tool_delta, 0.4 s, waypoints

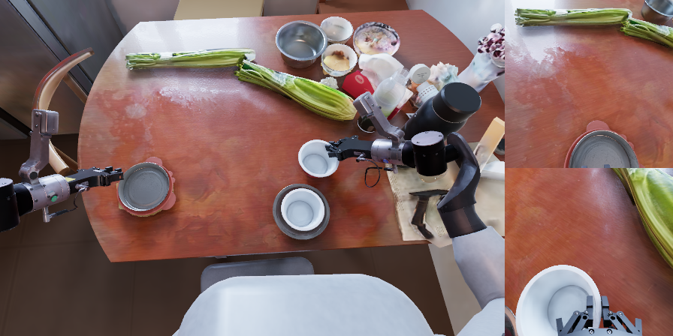R 220 749 363, -61 68 41, 70 21 68, 10. L -345 686 263, 35 76 54, 93 -25 -25, 21. Camera 822, 0 93 37, 100 0 0

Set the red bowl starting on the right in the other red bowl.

R520436445499501499490 L500500500500500500501
